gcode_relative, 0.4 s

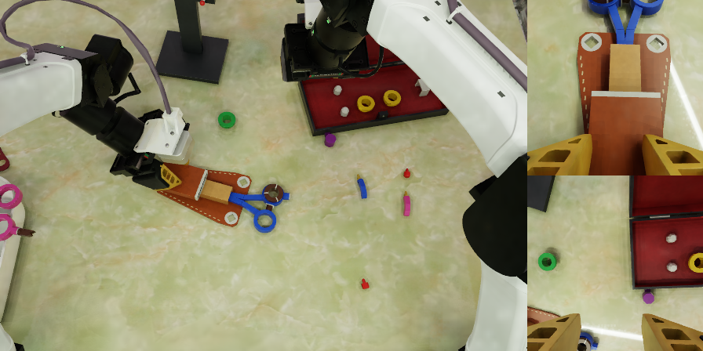R 417 -92 170, 31 9 -95, 13 -99 -5, 39. L 320 109 43, -20 -64 -74, -96 28 1, 33. Camera 2 3 707, 42 -4 -91, -2 -100 4

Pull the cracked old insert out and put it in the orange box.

T1 G91 G1 X-69.6 Y38.9 Z-48.1 A-1.0 B9.8 C-2.1 S45.1
T2 G91 G1 X0.7 Y0.0 Z1.2 A0.3 B-0.3 C0.3 S31.9
